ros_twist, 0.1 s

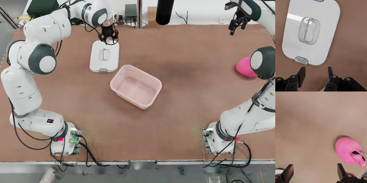R 560 -607 376, -25 -18 -95, 50 -87 3, 86. L 595 223 240, -4 4 -100, 29 -96 -5, 47. Camera -201 23 1144, 41 0 -91, 0 -100 0

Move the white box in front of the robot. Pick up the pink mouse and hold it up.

right_twist: {linear: {x: -0.006, y: -0.062, z: -0.053}, angular: {x: -0.08, y: 0.15, z: 0.30}}
right_gripper: {position: 0.086}
left_twist: {linear: {x: -0.071, y: -0.099, z: 0.019}, angular: {x: 0.08, y: 0.07, z: 0.25}}
left_gripper: {position: 0.047}
